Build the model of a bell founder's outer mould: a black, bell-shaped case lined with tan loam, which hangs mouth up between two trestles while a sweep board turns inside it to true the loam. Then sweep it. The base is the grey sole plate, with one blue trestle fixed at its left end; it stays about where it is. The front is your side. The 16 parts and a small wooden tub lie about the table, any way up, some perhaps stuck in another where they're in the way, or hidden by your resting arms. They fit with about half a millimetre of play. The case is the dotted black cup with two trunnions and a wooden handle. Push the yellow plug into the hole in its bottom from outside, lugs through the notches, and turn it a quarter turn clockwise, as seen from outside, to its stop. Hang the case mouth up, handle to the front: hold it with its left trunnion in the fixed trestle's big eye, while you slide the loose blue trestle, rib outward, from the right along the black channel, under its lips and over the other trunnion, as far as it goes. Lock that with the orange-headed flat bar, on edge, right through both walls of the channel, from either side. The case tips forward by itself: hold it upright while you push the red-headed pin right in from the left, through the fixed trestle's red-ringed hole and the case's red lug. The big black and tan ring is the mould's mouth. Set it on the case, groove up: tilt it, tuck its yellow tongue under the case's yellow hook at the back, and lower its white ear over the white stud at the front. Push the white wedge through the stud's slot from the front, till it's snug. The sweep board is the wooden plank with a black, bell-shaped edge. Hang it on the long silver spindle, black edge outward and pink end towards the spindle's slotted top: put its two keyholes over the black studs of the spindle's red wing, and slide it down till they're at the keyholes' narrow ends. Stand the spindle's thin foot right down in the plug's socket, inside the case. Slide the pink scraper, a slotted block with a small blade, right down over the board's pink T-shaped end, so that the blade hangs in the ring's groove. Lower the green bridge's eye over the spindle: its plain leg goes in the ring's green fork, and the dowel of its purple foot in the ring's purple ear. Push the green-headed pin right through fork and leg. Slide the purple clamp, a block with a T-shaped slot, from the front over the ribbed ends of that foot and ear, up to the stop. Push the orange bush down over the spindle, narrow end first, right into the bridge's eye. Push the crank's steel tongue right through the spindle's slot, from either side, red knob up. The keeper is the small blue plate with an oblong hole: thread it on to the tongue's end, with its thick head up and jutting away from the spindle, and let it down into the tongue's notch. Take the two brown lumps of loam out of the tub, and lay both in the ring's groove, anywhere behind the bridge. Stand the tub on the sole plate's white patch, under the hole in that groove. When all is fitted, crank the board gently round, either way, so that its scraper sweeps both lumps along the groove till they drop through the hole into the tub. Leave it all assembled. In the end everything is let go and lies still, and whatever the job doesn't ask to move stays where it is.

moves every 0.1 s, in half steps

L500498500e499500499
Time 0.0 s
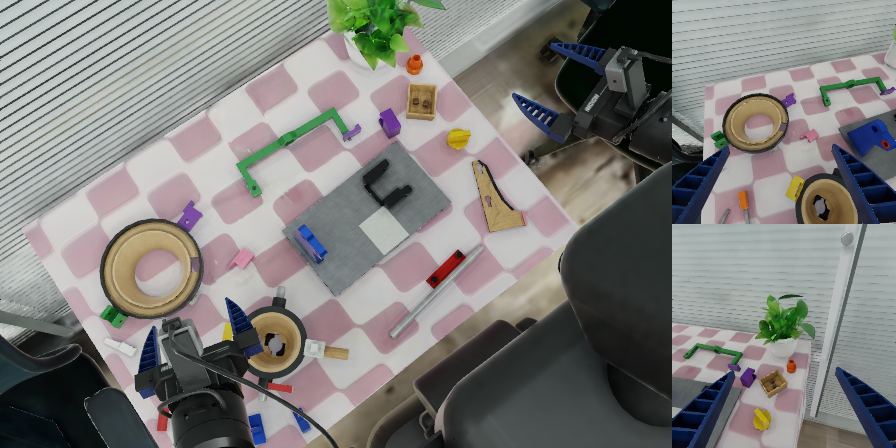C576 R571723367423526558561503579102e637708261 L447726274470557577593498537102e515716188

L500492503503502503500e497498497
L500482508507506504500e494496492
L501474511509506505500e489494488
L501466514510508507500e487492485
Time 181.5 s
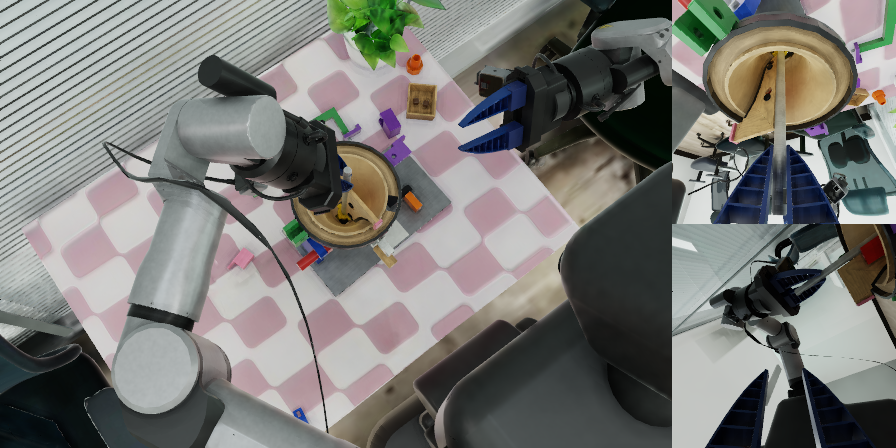C576 R540705332414481453512582444034e637674341 L502725323549587509484499599012e459661253

L500510500
L501510501
L501510501
L500510500
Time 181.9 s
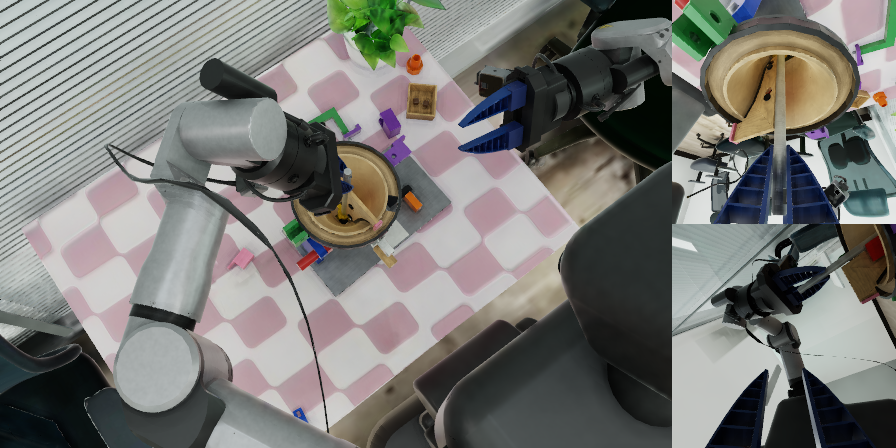C576 R540705332414481453512582444034e637674341 L502727323549587509484499599012e459661253

L500508500
L500506500
hold
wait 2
L500502500499500501514
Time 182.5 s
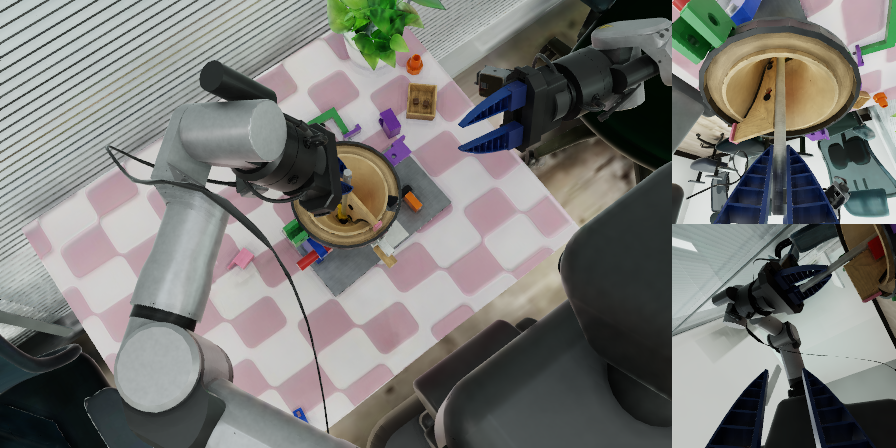C576 R540705332414481453512582444034e637674341 L502727323549587509484499599012e459662253

L500500500499500501512
L500500500500500500509
hold
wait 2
L493490499
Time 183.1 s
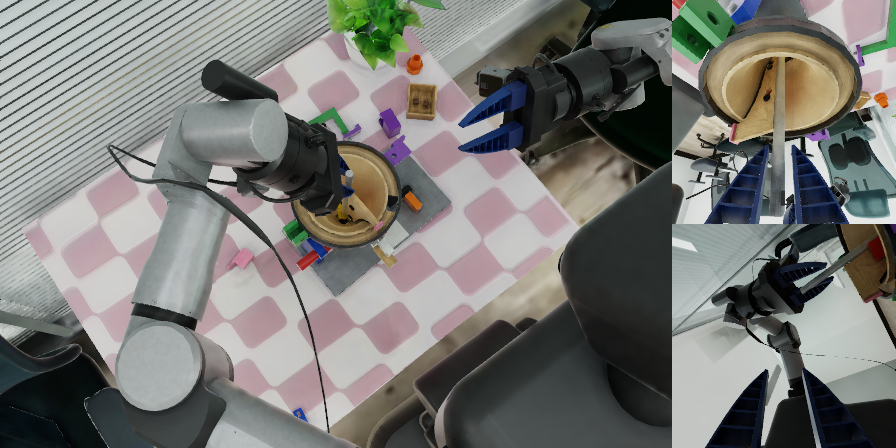C576 R540705332414481453512582444034e637674341 L502727323549587509484499599022e459661254

L487482499
L479464497
L473452497
L480468501
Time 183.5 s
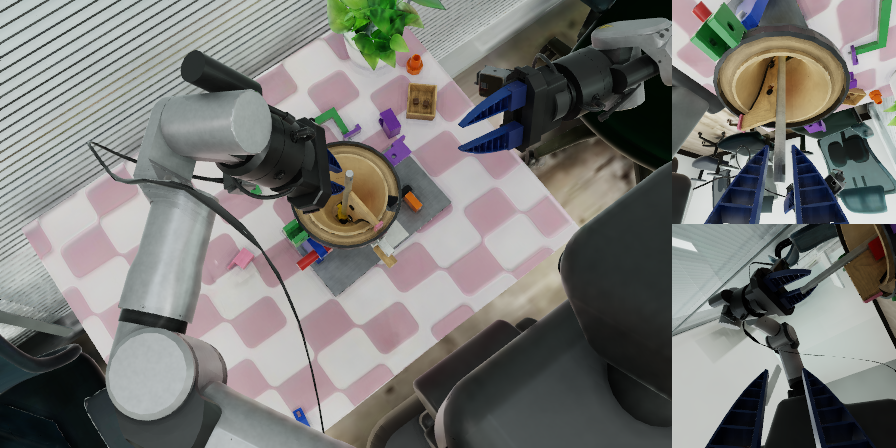C576 R540705332414481453512582444034e637674341 L498721323549587509484499599022e458659253

L493490502
hold
hold
L487504494497496503519
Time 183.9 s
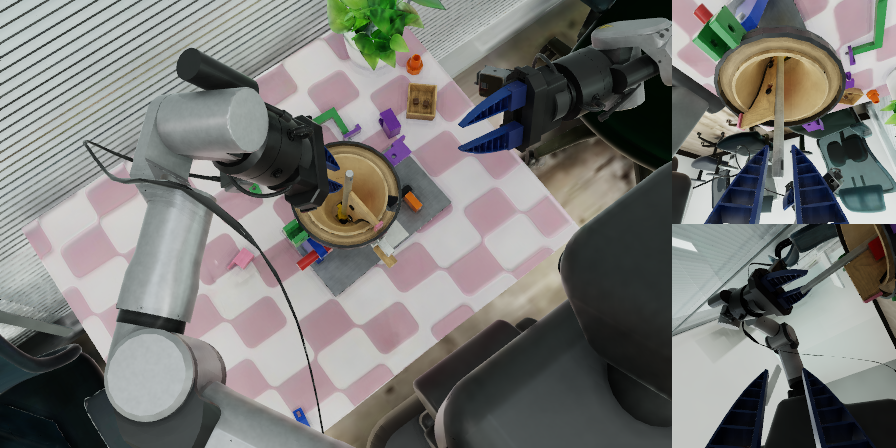C576 R540705332414481453512582444034e637674341 L497720323549587509483499599026e458658252

L475510488496492504519
L445528474492482512511
L420542466490474518500
L404548457488470519500
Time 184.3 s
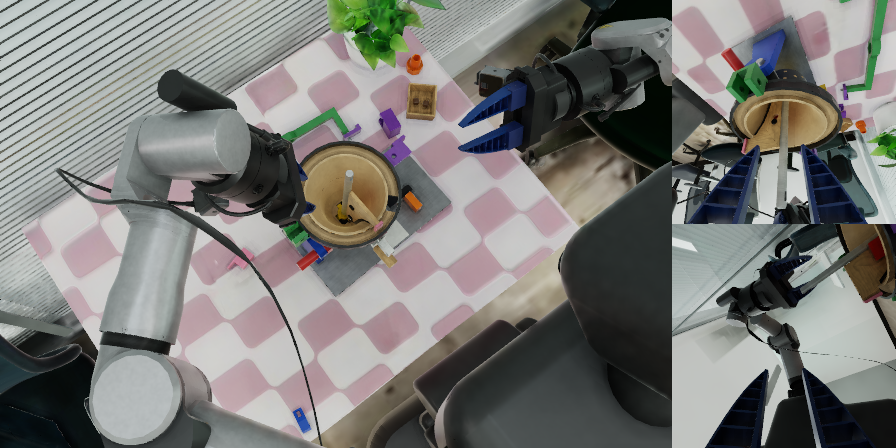C576 R540705332414481453512582444034e637674341 L485726318539591511469502595041e455657246

L401550454488468519500
L397552453487468520500
L397552453487468520500e488518465
L412560461487468520500e493526475
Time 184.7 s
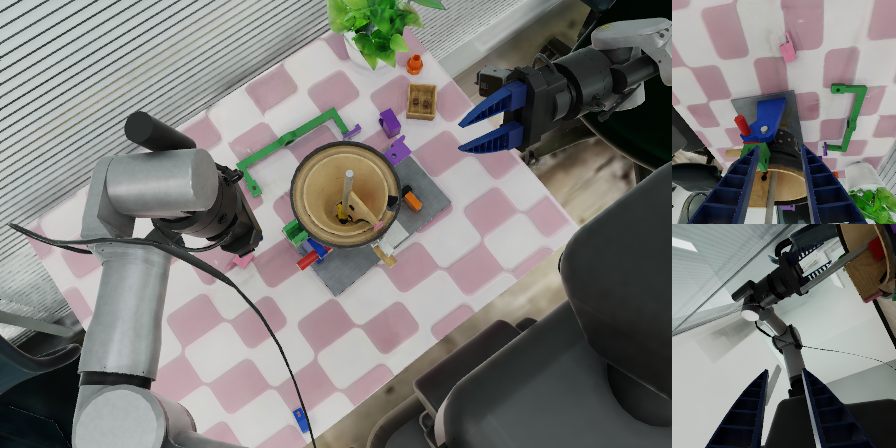C576 R540705332414481453512582444034e637674341 L464737309522597509447504585041e452659239

L426570465487468518500
L458590478488470516500
L480606487490470518500
L498614493488474516500
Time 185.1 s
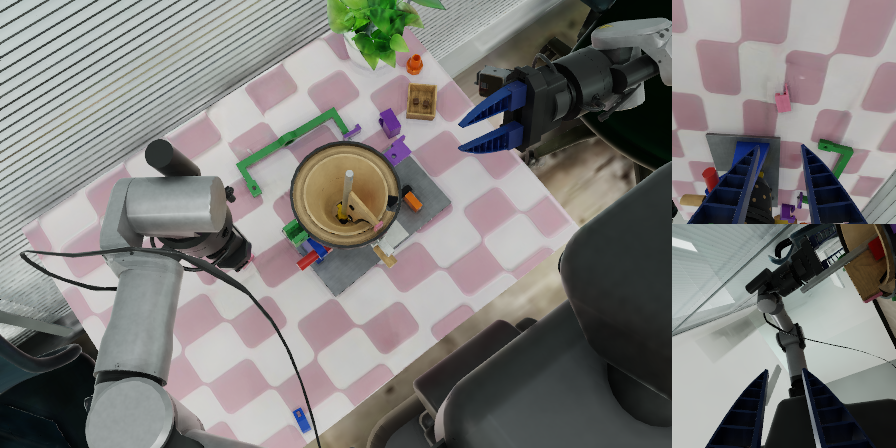C576 R540705332414481453512582444034e637674341 L455755305508600505428502570041e453665240

L500612494488474516500
L506582497492482512500
L504556496493488507500e518540516
L499526499497494503500e510526507
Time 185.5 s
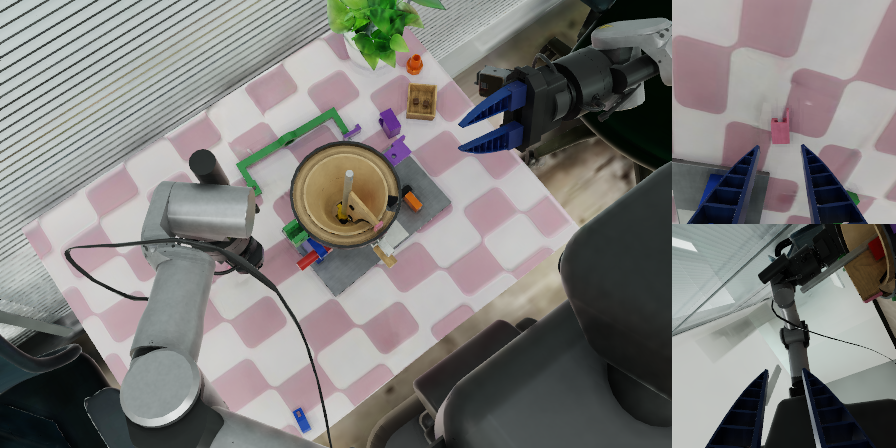C576 R540705332414481453512582444034e637674341 L455770304500600500420500561041e457673245

L504510498
hold
hold
L499520501500498503500
